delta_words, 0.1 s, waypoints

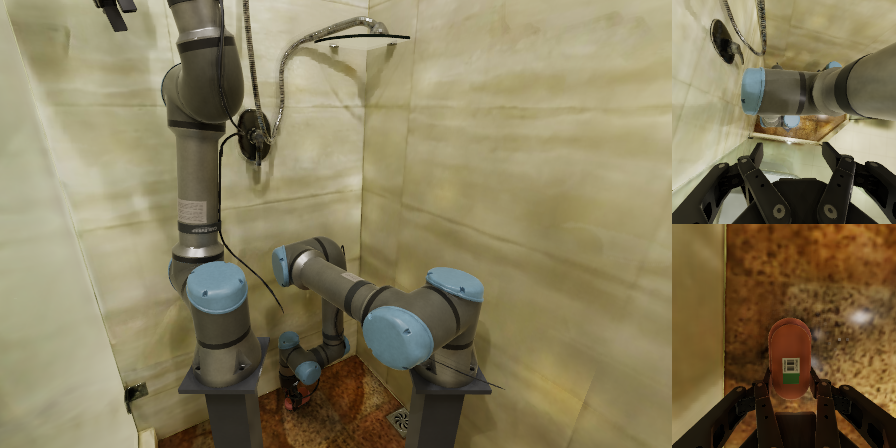R -168 1085 891, 1 100 1, 61 0 -79, 53. L -354 -133 604, 28 96 7, 66 -15 -74, 87. Camera 1112, 0 35 94, 100 -1 0

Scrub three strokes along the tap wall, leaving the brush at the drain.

R left 35 up 2 near 17 tipaway 0 close 40 L right 1 tipaway 0 open 1
